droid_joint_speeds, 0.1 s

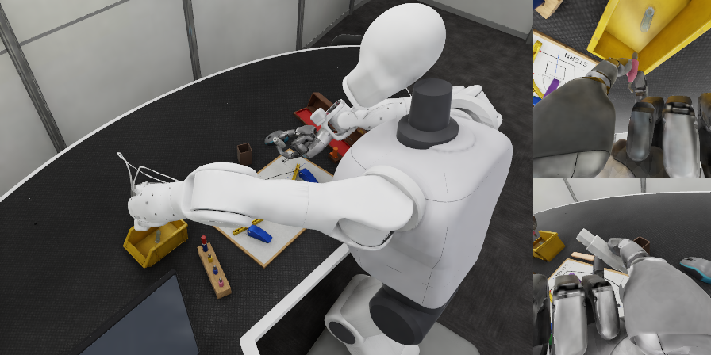R joints 46 -51 29 104 85 -37 -5, 476 -59 181, 82 57 6, 44 -69 57, 18, tips -49 -83 194, -48 -111 195, -28 -79 95, -8 -80 88, 11 -87 81. L joints 113 -42 -68 61 -71 -18 16, 565 366 117, 5 -1 -100, 99 -15 5, 9, tips -44 90 186, -45 109 188, -26 85 90, -5 87 85, 13 92 75. Camera -201 729 1111, 47 -50 -73, -73 -68 0

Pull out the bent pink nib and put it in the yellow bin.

[0.00, 0.00, 0.00, 0.00, 0.00, 0.00, 0.00, 1.00, 0.000, 0.000, 0.000, 0.000, 0.000, 0.000, 0.000, 0.000, 0.000, 0.000, 0.000, 0.000, 0.000, 0.000, 0.000, 0.01, 0.00, 0.00, 0.02, 0.00, 0.00, 0.00, 1.00, 0.000, 0.000, 0.000, 0.000, 0.000, 0.000, 0.000, 0.000, 0.000, 0.000, 0.000, 0.000, 0.000, 0.000, 0.000]
